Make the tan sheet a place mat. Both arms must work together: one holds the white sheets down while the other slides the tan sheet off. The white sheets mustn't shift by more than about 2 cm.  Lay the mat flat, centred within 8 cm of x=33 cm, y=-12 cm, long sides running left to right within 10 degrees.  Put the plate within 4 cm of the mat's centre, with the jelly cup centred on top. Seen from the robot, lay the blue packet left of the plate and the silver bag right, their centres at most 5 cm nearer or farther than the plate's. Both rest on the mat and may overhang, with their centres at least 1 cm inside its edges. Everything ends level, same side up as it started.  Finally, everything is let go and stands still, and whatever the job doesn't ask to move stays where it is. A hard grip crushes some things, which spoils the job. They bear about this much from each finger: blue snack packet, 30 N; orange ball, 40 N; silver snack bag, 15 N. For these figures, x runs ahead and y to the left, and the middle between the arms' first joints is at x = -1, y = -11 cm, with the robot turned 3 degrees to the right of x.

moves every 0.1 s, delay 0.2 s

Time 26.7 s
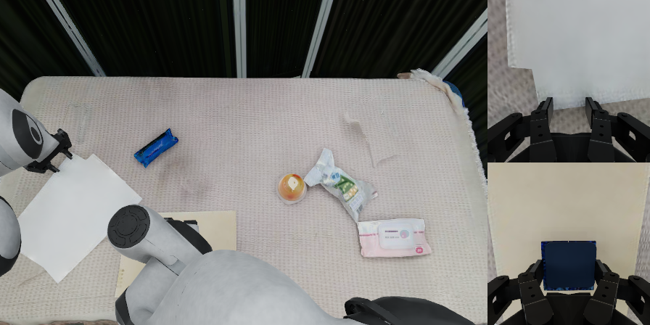C567 R459709276500600500502500400060e525566227 L371716340500600498443499418040e416582259

R499503501 L500511500
R501498501 L500511500
R502495500 L500511500
R502495499 L500511500
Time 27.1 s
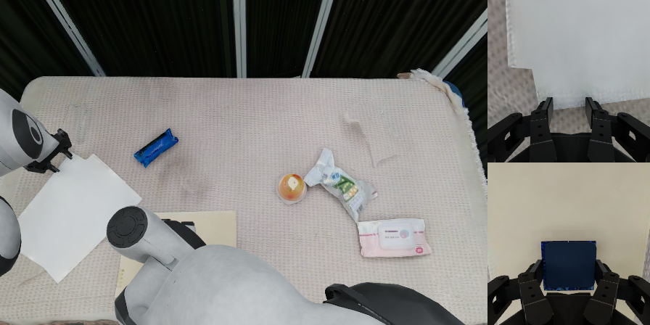C567 R457713276500600499502499400060e522568229 L371716340500600498443499418040e416582259

R502495499 L500511500
R502496499 L500511500
R502496499 L500511500
R502496499 L500511500
R502496499 L500511500
R503496498 L500511500
R503497498 L500511500
R504499497 L500511500
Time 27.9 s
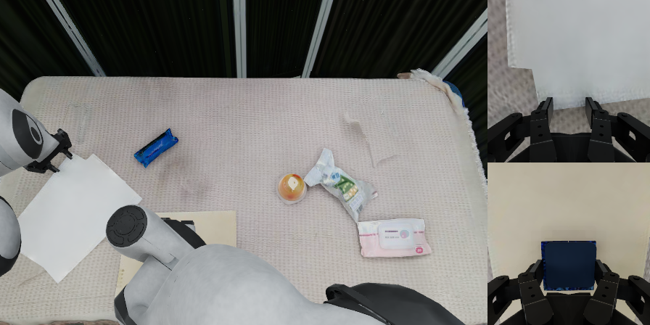C567 R456713277500600500501500400060e523568229 L371716340500600498443499418040e416582259

R504500497 L500511500
R503500497 L500511500
R502500498 L500511500
L500511500
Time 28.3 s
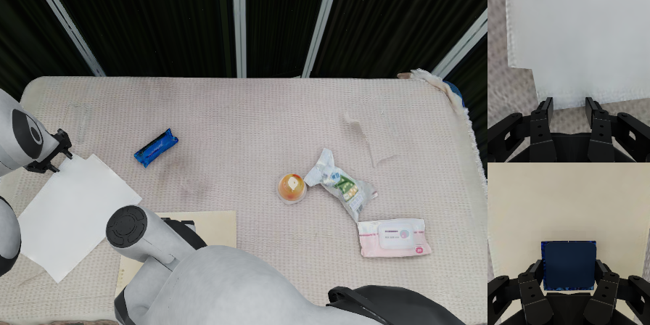C567 R457712277500600500502500400060e523568229 L371716340500600498443499418040e416582259

L500511500
L500511500
L500511500
R498505502 L500511500
R497509505 L500511500
R496512505 L500511500
R496516505 L500511500
R496516505 L500511500
R496516505 L500511500
R496514505500501500526 L500511500
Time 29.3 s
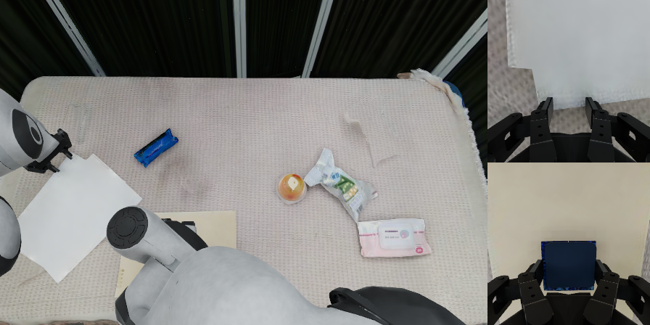C567 R457712276500600500502500400060e523568229 L371716340500600498443499418040e416582259

R496513505500501501526 L500511500
R496511504500501501526 L500511500
R497508503501501501517 L500511500
R497508502 L500511500
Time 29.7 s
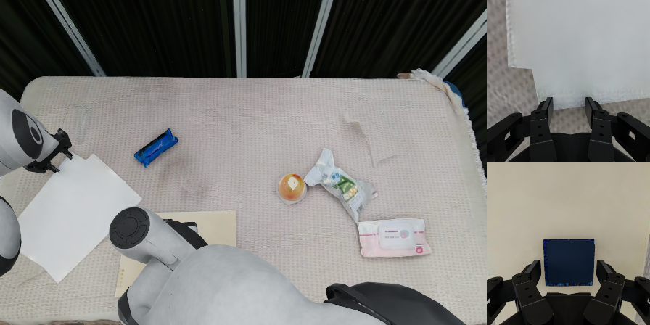C567 R458714276501600499502499400074e522569229 L371716340500600498443499418040e416582259

R496509503 L500511500
R496511502 L500511500
R496513502 L500511500
R496514501 L500511500
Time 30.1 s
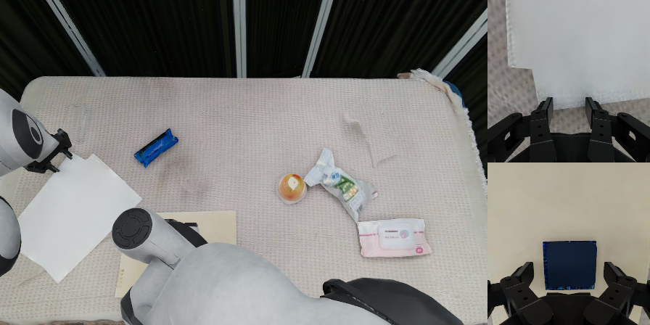C567 R458716276501600499501499400085e522570230 L371716340500600498443499418040e416582259

R495515502 L500511500
R509511500 L500511500
R524507498 L500511500
R527506498 L500511500
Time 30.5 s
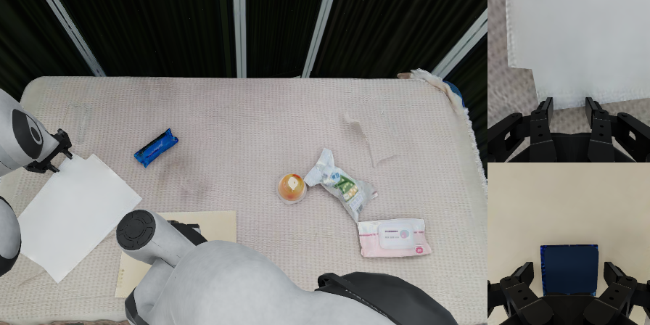C567 R459719276501600499501499400085e521571231 L371716340500600498443499418040e416582259

R542505496 L500511500
R555505493 L500511500
R559505492 L500511500
R563505489 L500511500
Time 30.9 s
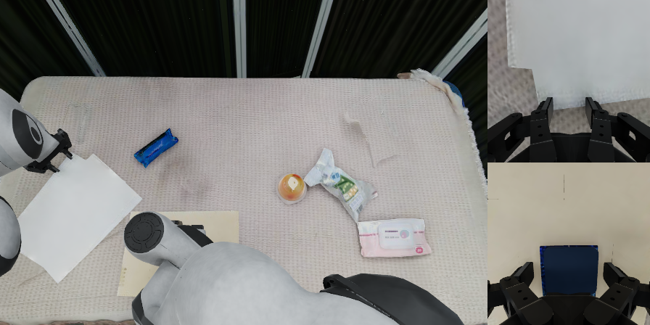C567 R462719277498600501500501400085e522570231 L371716340500600498443499418040e416582259

R564504487498499498500 L500511500
R558503487 L500511500
R559502487 L500511500
R559500487 L500511500
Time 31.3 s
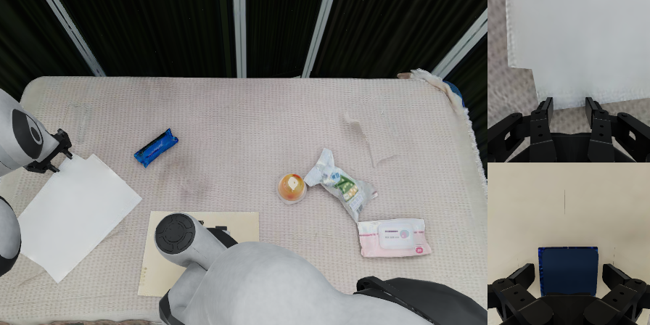C567 R476720276499600501498501400085e527567231 L371716340500600498443499418040e416582259

R547499489 L500511500
R538498490 L500511500
R529497492500499499500 L500511500
R521498493 L500511500
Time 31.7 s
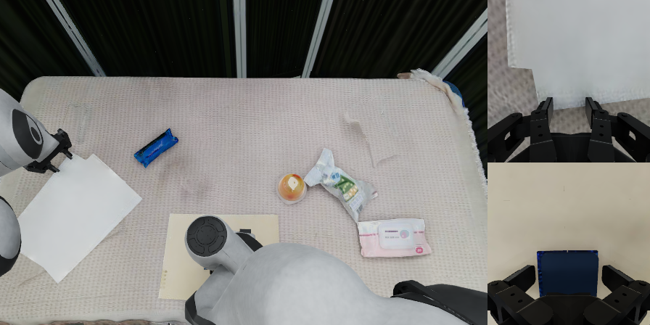C567 R488721274500600500498500400085e532565230 L371716340500600498443499418040e416582259

R517498494 L500511500
R514487495 L500511500
R512475495 L500511500
R512461495 L500511500
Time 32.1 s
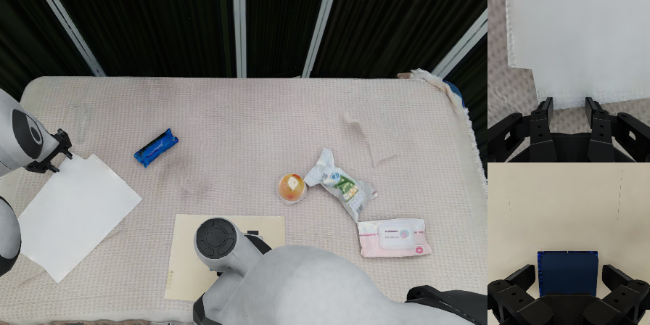C567 R492720274500600500497500400085e534563229 L371716340500600498443499418040e416582259

R511450494 L500511500
R511443497 L500511500
R511441498 L500511500
R520451508 L500511500
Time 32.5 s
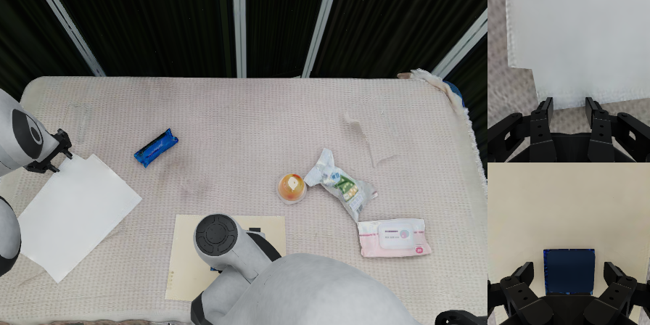C567 R493713274501600500498500400085e537559224 L371716340500600498443499418040e416582259

R527462516 L500511500
R531474520 L500511500
R533485525 L500511500
R533492529498498502500 L500511500
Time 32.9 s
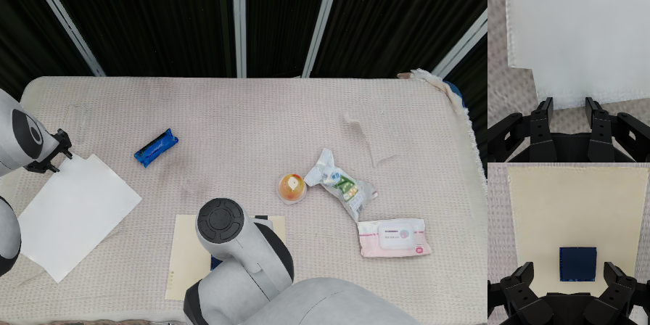C567 R497699279502600501498501400085e543554214 L371716340500600498443499418040e416582259

R531495531498498502500 L500511500
R529496534498498502500 L500511500
R528499535498499502500 L500511500
R525502536497499502500 L500511500
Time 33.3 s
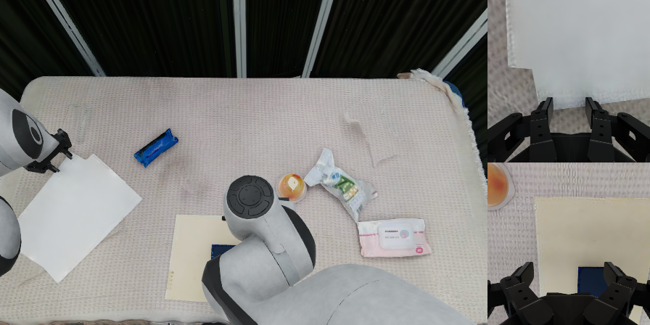C567 R508697288502600502499502400085e546553214 L371716340500600498443499418040e416582259

R525505537497499502500 L500511500
R525506539497498502500 L500511500
R524507538497498502500 L500511500
R525506538497498502500 L500511500
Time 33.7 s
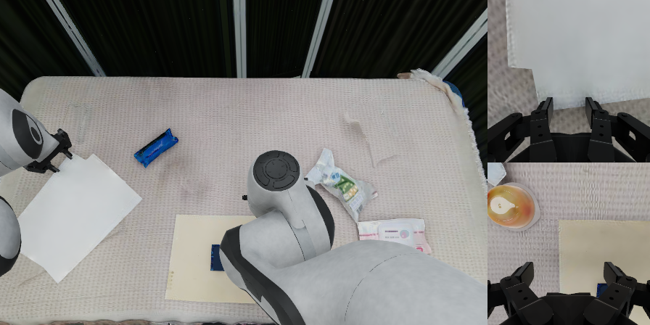C567 R518696298502600502499502400085e548554217 L371716340500600498443499418040e416582259

R524506538497498502500 L500511500
R516505528497499502500 L500511500
R513505526497499502500 L500511500
R510505523498498502500 L500511500
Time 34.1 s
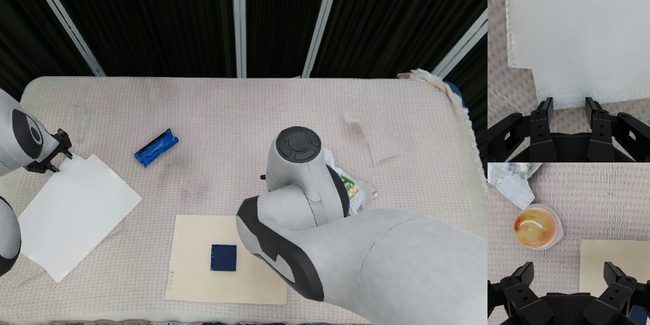C567 R527696308502600502500502400085e550557223 L371716340500600498443499418040e416582259

R510504522498498502500 L500511500
R507503518498498503500 L500511500
R507503516498498503500 L500511500
R505503514498498503500 L500511500
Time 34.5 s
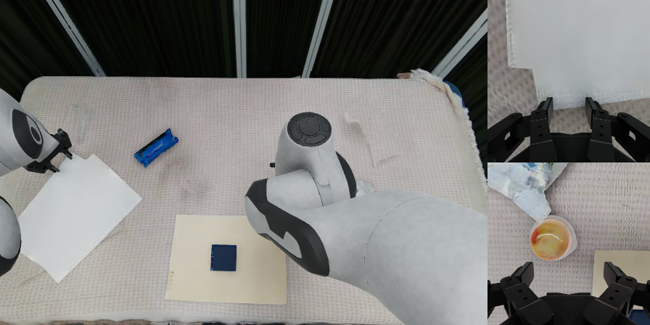C567 R531697314502600502500502400085e551558227 L371716340500600498443499418040e416582259

R504503513498499503500 L500511500
R503502512498499503500 L500511500
R502502511498499503500 L500511500
R502502511498499503500 L500511500
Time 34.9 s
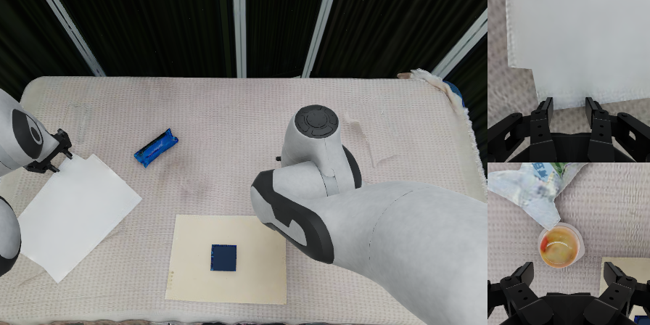C567 R534697318503600502500502400085e551559229 L371716340500600498443499418040e416582259

R502502511498498503500 L500511500
R501503509498498503500 L500511500
R499503507498499503500 L500511500
R498503505498499503500 L500511500
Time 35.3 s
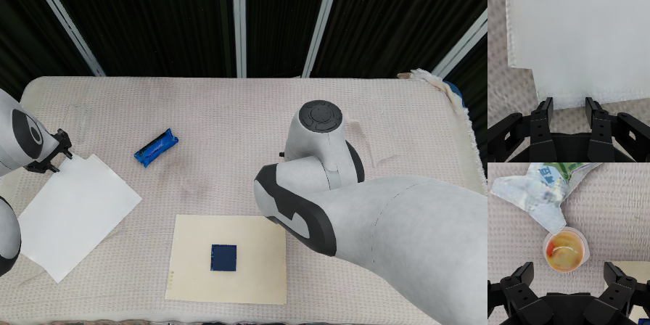C567 R536697320503600502500502400085e552560230 L371716340500600498443499418040e416582259

R497502504498499503500 L500511500
R496501503498499503500 L500511500
R496501503498499503500 L500511500
R497501503498499502500 L500511500
